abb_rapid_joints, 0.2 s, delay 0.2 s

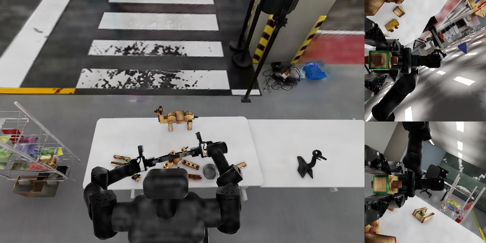R joints -38 -20 36 -48 -35 40 84, 413 -32 186, -15 98 -10, 50 -1 -86, 31. L joints -46 33 -94 -59 108 -1 -64, 409 -1 182, 19 -97 13, -50 1 87, 46. Camera -94 -38 1429, 53 -4 -85, -4 -100 2
T_ROB_R: MoveAbsJ [-37.9,-19.6,36.3,-48.4,-35.1,40.2,83.6], vmax, fine, tool0;
T_ROB_R: g_MoveTo 30.7;
T_ROB_L: MoveAbsJ [-45.8,33.0,-94.3,-59.0,107.8,-1.4,-63.8], vmax, fine, tool0;
T_ROB_L: g_MoveTo 45.7;

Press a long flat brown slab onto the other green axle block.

T_ROB_R: g_MoveTo 16.7;
T_ROB_L: MoveAbsJ [-45.7,33.2,-94.4,-59.7,107.8,-1.6,-63.5], vmax, fine, tool0;
T_ROB_L: g_MoveTo 16.0;
